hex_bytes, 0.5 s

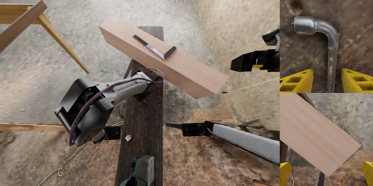R 440 262 213, -1 89 47, 100 -1 4, 94. L 21 552 153, -2 100 -2, 75 3 66, 37. Camera 565, 2 95 32, 100 -3 0

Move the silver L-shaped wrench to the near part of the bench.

8008008008008008000007FA8087FE8037FC801D77
